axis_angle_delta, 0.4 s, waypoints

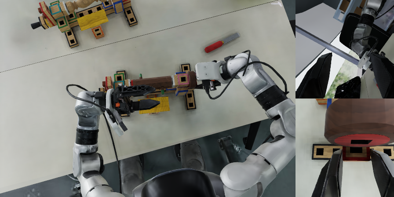R 291 -155 75, 7 63 -77, 99 -11 1, 31. L 241 -3 246, -14 -96 22, -46 -13 -88, 49. Camera 146 32 834, 16 -4 -99, -22 -98 0

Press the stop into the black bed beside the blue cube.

right position: 0.1 -0.1 -0.4; rotation: 0.27 -0.12 0.96 2.4; gripper: 0.0
left gripper: 5.0
